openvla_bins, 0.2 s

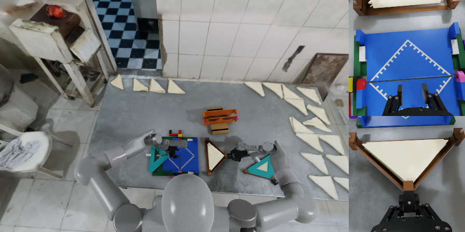R 368 267 1220, -74 31 59, 2 -87 48, 18. L 17 240 1193, 53 43 73, -3 87 -49, 36. Camera 1227, 0 -49 -87

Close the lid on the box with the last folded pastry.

135 128 127 128 128 128 15 83 128 129 127 137 123 128
